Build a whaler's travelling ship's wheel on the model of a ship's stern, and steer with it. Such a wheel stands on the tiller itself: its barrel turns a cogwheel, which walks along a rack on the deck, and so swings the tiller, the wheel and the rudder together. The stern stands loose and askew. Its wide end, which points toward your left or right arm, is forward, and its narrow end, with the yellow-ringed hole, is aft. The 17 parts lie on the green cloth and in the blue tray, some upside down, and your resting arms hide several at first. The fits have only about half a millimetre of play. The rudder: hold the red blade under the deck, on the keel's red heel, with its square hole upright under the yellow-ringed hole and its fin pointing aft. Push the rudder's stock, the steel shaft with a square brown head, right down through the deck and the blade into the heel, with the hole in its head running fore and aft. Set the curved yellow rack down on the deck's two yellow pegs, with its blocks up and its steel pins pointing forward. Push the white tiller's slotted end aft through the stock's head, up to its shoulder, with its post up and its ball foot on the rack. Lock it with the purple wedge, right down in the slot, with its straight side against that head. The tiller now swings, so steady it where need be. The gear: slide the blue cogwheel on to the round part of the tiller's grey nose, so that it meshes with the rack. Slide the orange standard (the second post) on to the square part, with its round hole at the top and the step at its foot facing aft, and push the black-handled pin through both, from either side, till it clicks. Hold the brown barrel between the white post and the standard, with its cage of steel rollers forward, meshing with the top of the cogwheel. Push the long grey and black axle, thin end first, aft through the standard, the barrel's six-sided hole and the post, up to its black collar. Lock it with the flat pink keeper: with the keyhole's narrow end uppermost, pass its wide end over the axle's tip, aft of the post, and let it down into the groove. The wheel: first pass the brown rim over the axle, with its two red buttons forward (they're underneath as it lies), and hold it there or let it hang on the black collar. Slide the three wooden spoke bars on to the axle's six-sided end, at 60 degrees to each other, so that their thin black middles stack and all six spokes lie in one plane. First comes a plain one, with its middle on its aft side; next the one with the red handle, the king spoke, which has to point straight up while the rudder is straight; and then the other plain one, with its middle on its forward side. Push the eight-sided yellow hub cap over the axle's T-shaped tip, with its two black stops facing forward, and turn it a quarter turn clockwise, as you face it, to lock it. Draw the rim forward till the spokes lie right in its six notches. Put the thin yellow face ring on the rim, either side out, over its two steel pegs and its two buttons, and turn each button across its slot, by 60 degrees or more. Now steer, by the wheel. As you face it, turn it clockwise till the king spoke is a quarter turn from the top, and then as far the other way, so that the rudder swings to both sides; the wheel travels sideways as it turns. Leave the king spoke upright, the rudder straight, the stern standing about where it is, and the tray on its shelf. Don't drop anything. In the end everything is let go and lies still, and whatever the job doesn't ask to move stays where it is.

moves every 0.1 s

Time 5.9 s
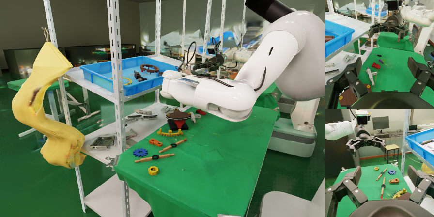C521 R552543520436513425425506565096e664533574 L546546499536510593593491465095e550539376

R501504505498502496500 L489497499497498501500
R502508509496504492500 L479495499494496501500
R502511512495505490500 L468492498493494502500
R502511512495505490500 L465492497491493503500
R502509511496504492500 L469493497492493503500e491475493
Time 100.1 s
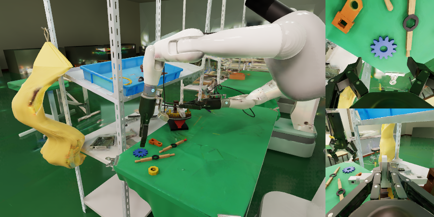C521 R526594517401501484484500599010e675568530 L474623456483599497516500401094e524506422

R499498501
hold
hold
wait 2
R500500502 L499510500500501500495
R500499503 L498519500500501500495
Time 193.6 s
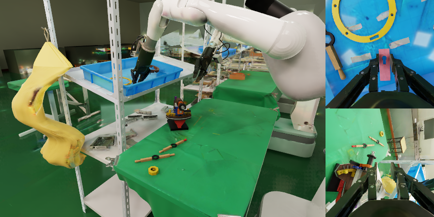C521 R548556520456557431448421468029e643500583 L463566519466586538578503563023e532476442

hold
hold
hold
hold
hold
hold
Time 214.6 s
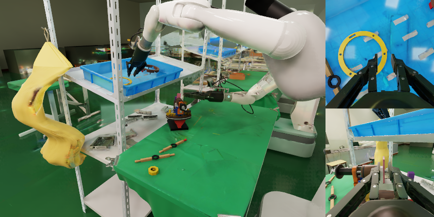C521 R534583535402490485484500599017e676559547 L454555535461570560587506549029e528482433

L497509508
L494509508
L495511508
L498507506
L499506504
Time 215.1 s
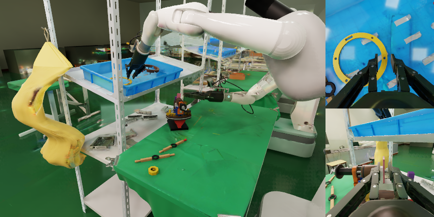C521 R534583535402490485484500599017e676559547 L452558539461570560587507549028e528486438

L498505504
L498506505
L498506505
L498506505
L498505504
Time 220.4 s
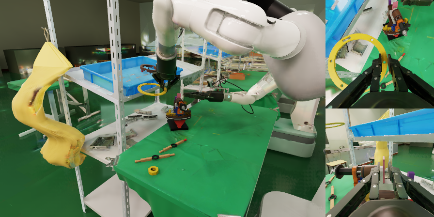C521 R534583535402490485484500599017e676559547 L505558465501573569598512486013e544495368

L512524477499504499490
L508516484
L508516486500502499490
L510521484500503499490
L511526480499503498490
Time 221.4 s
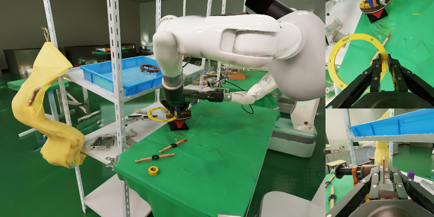C521 R534583535402490485484500599017e676559547 L516581448512576564596508473013e549501362

L506518487499501499490
L508522484499503499490
L510527480498503499490
L507518487
L506518487499502499490
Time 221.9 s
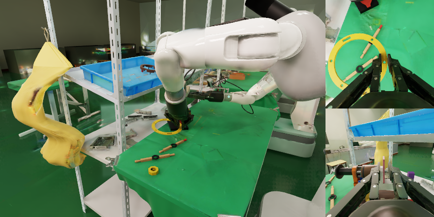C521 R534583535402490485484500599017e676559547 L521593439517577561594506467013e551503361

L508523484499503499490e498500501
L512528481498503499490
L506517489
L506518488499502500490
L508523485499503500490
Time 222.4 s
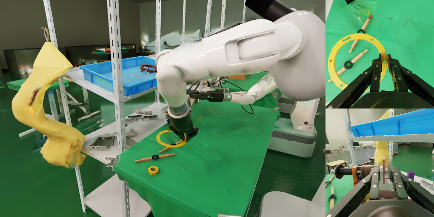C521 R534583535402490485484500599017e676559547 L526603432521579558592504462013e550504361

L511528481498503499490
L506519488
L506520489499502499490
L508524487499504500490
L511528483498504499490
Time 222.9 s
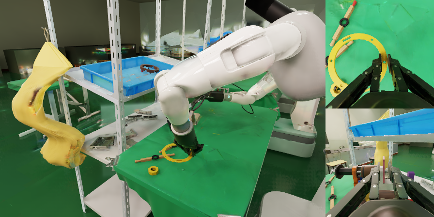C521 R534583535402490485484500599017e676559547 L532617423526580554589501455013e548507363

L506519489
L504517493499501500490
L503517494499502501490
L503517493498502500490
L502513495
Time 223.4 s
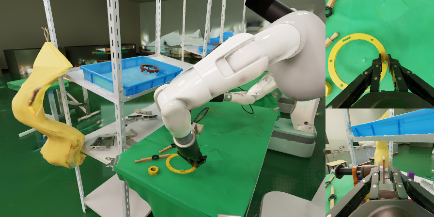C521 R534583535402490485484500599017e676559547 L535626418529581551588499452013e546511365

L500508497
L498507498
L496508501500501501490
L497508502
L497507502
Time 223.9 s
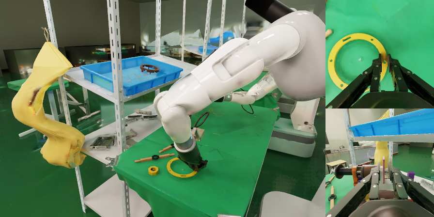C521 R534583535402490485484500599017e676559547 L536630417530581550587499450013e545513367

L496507501
L495507502
L496504502
L496501502
L496500502
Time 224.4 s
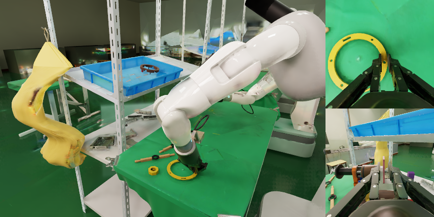C521 R534583535402490485484500599017e676559547 L536633417530581550587499451013e544515368

L496500502
L496499502
L496499502
L496499501
L498500501
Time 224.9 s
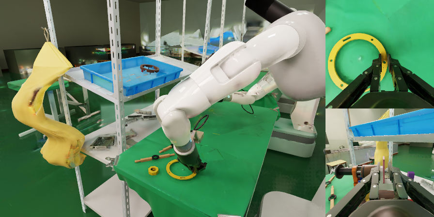C521 R534583535402490485484500599017e676559547 L536633417529581550587499451013e544515368

hold
hold
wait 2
L500501500
L500503500500499500490
L500505500
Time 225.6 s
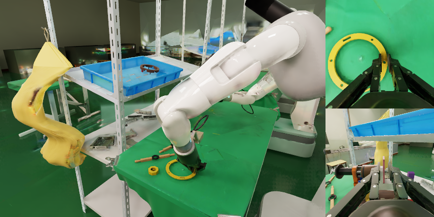C521 R534583535402490485484500599017e676559547 L535633418529581551587500451013e544515369

L500505500
L500505500501499500490
L500504500
L502503500
L501501501
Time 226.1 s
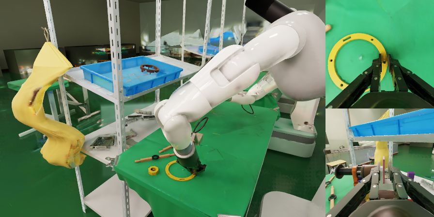C521 R534583535402490485484500599017e676559547 L535635418528581552588500453013e544517369

L501501500
hold
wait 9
R499491506500498499524 L501501499500500500514
R499483513501495498524 L501501499500500500514
R498474520503494497517 L501501499499500500511
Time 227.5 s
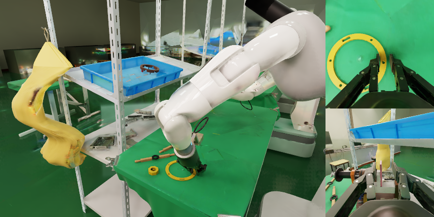C521 R534578538402493480480501598038e677554554 L536635418528581552588500452024e544517369

R498472520504493496505
R499475517503494497500 L499501497
R499475517504494497500 L497495493
R499473516504494495500 L495488490
R498468520505494495500 L495483491
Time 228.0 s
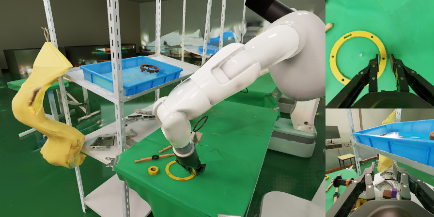C521 R533564547405501469469499595041e676536569 L534632416528581551588500452025e544516369

R498470518505495495500 L495482493501501500500
R497469518505496495500 L494481493501502501500
R496469518505497494500 L493481495
R487469526507499492500 L486477506500507504500
R479469532508501490500 L480473516500512508500
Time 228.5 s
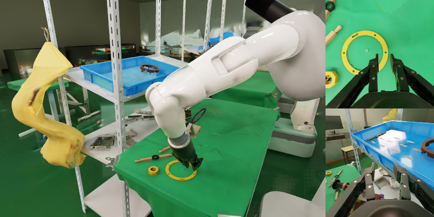C521 R529549558408516465464498593041e673516578 L529623414528583549584504446025e542512370

R474478532509503491500 L476472524501513510500
R473490528509504492500 L478475520500511509500
R472497524507504492500 L479476520500511508500
R470496521506504492500 L479476521500511508500
R469497519506505492500 L481475523500510508500
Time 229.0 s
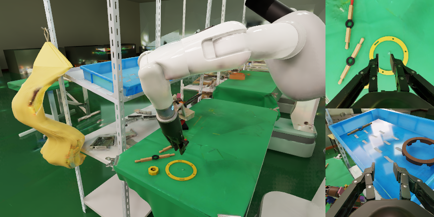C521 R515545571409534475471494596041e662503583 L518610424524586544571515431025e539503373

R469498517507505492500 L481475523500510508500
R480498511505503495500 L487484515500506506500
R480498509505503495500 L488484516499506506500
R476502512504505492500 L485480518499508507500e495481509
R470497512506505492500 L481474524500510509500e492478513
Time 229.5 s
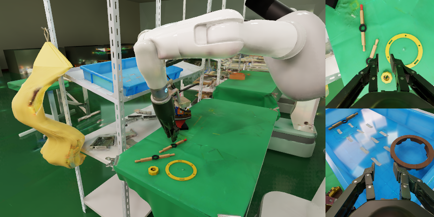C521 R503545578413547485479491597041e647491583 L510601433519590540559523422025e537497376

R481498507505503495500 L488483516500506506500
R485499505504503495500 L489483515499506506500
R484502507503505493500e474483492 L486480517498508508500
R479499506505504493500e468480488 L482474525499510510500
R487501503505502496500 L489484515499506506500
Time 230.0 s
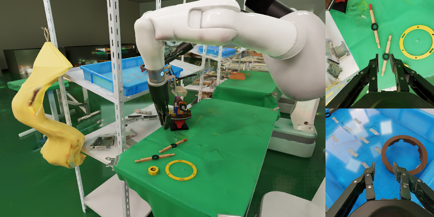C521 R495545582418556495485487598041e634481579 L502591442512592537545528415025e535489381

R490503500 L489484515499505506500
R489507500501500499500 L486479518498507508500
R487508499 L483474524498509510500e497476517
R492505497 L483474523498509510500e498476517
R497503498 L483474523498509510500
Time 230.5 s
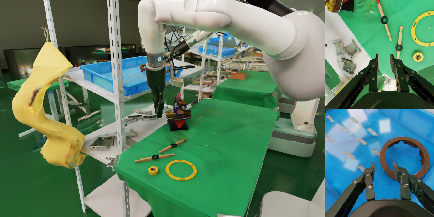C521 R490547582418557496486486598041e629481577 L495581451503594533530531410025e533481388

L484475523498509510500
L484475523498509510500
L483475523498510511500
L483475522498509511500
L484476522497508510500
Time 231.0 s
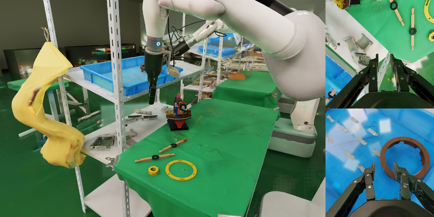C521 R490547582418557496486486598041e628481577 L487570461492595531513531406025e533474396

L484475524497509511500e503479521
L485477523497509510500
L485478522497508510500
L483478522497508511500
L484479521498508511500
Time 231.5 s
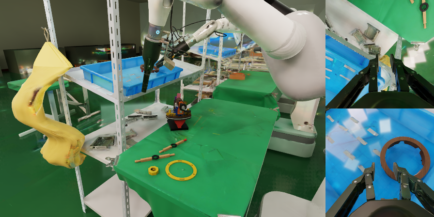C521 R490547582418558496485486598041e628481577 L477558473478593528492527404025e534465407

L483480522497508511500
L481480523497509511500
L483482522497508510500
L481487520497508510500
L477488523497509511500
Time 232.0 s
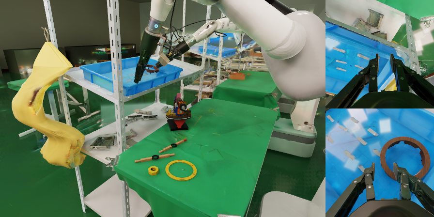C521 R490547582418558496485486598041e628481577 L467550484465590527474518405025e535462415

L478490521497508509500
L476494520497508509500
L473498521497509510500
L474499519498508509500
L476500515498507507500
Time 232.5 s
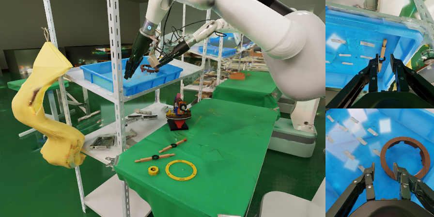C521 R490547582418558496485486598041e628481577 L454548493455585529458508410025e533465423

L479501511498507506500
L483502509499506505500e494512504
L486502507499505504500
L491501504499503503500
L494502504
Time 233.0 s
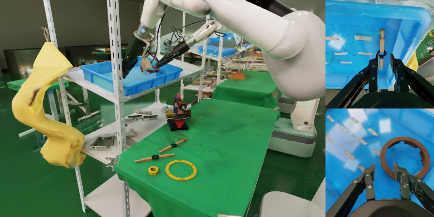C521 R490547582418558496485486598041e628481577 L446550496452582531450503413025e531470426

L496503505
L496505504
L497504505500501501500
L497504505
L496503504500502501500
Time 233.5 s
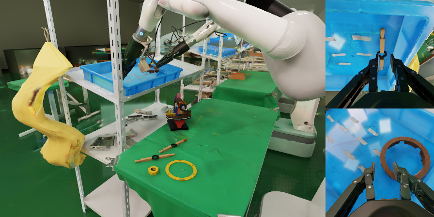C521 R490547582418558496485486598041e628481577 L444552498451582531449502414025e531472428

L498502503
L500500503
L501499502
L501498502
L502498502
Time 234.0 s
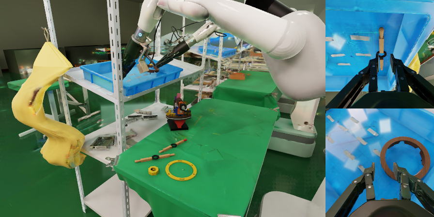C521 R490547582418558496485486598041e628481577 L443553498451581531449502414025e530472428

L502499502
L501498501
hold
hold
hold
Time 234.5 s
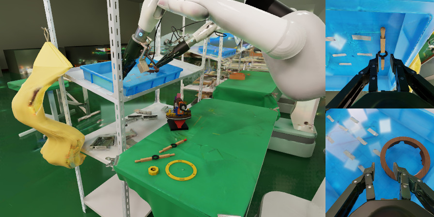C521 R490547582418558496485486598041e628481577 L443552499451581532448502414025e530473429

hold
R492505499500501499495 L495508503500500500494
R485510499500501499495 L491516507500500500494
R489509498 L495514507500500500495
R491507499 L496511507
R489506500 L493510506
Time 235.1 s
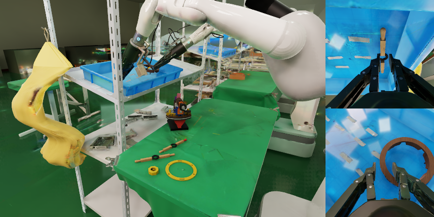C521 R485551582419558497486486598037e623483576 L440558500451581532449502414020e529476432

R489508498 L494512506
R492505499 L497508506
R494503499 L498507505
R494504499 L497506504
R494505499 L497507505
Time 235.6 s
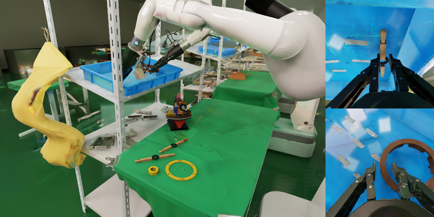C521 R481553581419558497486486598037e618485574 L438561502451581531449502414020e529480436

R494504499 L497507504
R494504499 L498507505
R495504499 L498505504
R498502500 L500503503
L501501502
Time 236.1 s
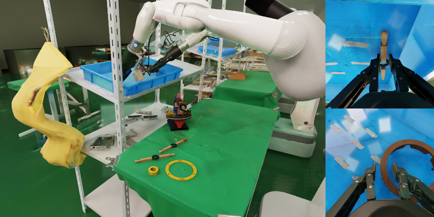C521 R479555581419558497486486598037e616487573 L437564503451581532449502414020e529482438

R500500500501500500471 L500501501500500500480
R500500500501500500471 L500500500500500500480
R500499500501500500480 L500501501500500500489
R500498501500500500492 L500501501500500500489
R500498500500500500492 L500500501500500500489
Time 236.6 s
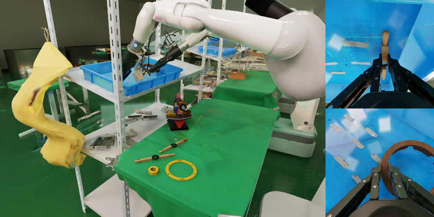C521 R479555581419559497486486598016e616487573 L436563503451581532449502414011e529482438

R499499500500500500492
hold
hold
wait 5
R502489498 L502489498
R504477497 L504477497
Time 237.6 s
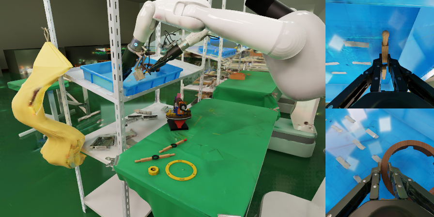C521 R479552580419559497486486598016e617485573 L437561503451581531449502414011e529481438

R509471489496502500490 L507472499504498498490
R515475482492503499490 L511475501507497496490
R518481476490502498490 L513482499509496494490
R520485476489503498490 L513485498510496494490
R521488473489503497490 L514487497510496493490
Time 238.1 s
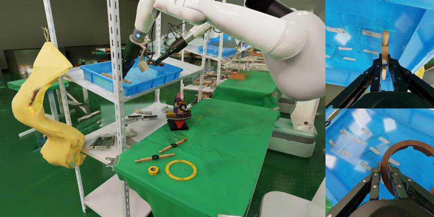C521 R487542569420560491490503600016e623475573 L445552504457581540454518413011e530475430

R513491483493502498490 L507490497506497496490
R513490483493502499490 L508491497506497496490
R519491478490503497490 L513490497508496494490
R521487473490503497490 L513487494510495493490
R515491483493502498490 L509491496507497495490
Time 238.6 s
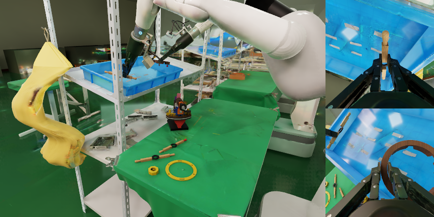C521 R495537557422561485495518598016e629468573 L451548503463580548462534414011e529474420

R515493482493501498490e511496502 L509491494507497495490
R518491477490502497490 L513490494508497493490
R520487472489502497490 L515488492509496493490
R514491482492502498490 L510492495506497495490
R515493482492501497490 L510491493506497495490
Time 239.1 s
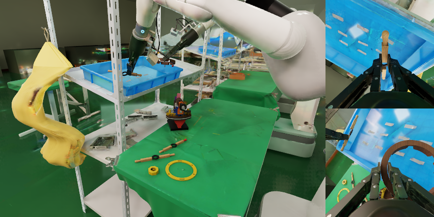C521 R503532546425562477499534594016e634465573 L458544500469577556470548417011e529475410

R518492476490502496490 L515491492508496492490
R520488470488502495490 L517489489509496491490
R513493482493501497490 L510493492506498495490
R512494482492500497490 L512492492506498494490e502509481
R516493475488501495490 L518491490509496491490
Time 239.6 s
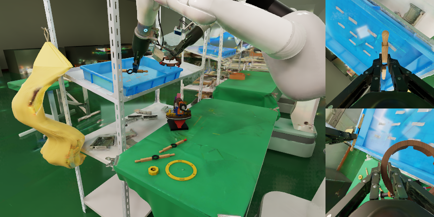C521 R511529534429562468504549587016e637463573 L466540497477573564481561423011e530477400

R516492474488501495490 L517492487508496491490
R515495472488500495490 L519492484508496490490
R516497469485500493490 L524490485510496488490
R514500475488500494490 L518492486508496491490
R511504476488500494490 L519493486508496490490
